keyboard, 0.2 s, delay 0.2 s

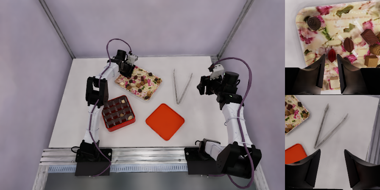R 327 746 491, -23 51 83, 96 0 27, 61. L -117 935 712, 36 82 44, 77 -1 -63, 31. Camera 966, -2 87 50, 100 2 0

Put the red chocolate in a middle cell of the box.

R> x1 L> x1
